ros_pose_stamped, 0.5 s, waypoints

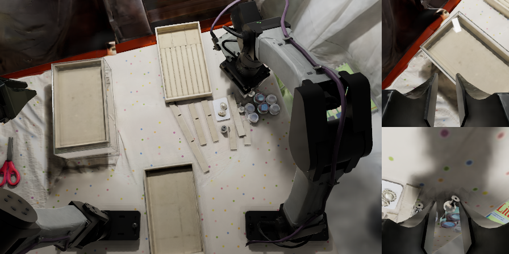R 356 -150 21, 5 4 -100, 63 -78 0, 32. L 298 368 170, 70 -54 -46, -61 -79 -1, 25. Camera 67 5 771, 24 0 -97, 0 -100 0
right_pose: {position: {x: 0.3562, y: -0.1497, z: 0.0212}, orientation: {x: -0.943, y: -0.332, z: -0.029, w: 0.009}}
right_gripper: {position: 0.0324}
left_pose: {position: {x: 0.2984, y: 0.3684, z: 0.1703}, orientation: {x: 0.809, y: -0.277, z: 0.491, w: 0.165}}
left_gripper: {position: 0.0252}

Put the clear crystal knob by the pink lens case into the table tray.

right_pose: {position: {x: 0.3556, y: -0.1536, z: 0.0169}, orientation: {x: -0.944, y: -0.329, z: -0.033, w: 0.011}}
right_gripper: {position: 0.0321}
left_pose: {position: {x: 0.2984, y: 0.3683, z: 0.1702}, orientation: {x: 0.809, y: -0.278, z: 0.491, w: 0.165}}
left_gripper: {position: 0.0258}
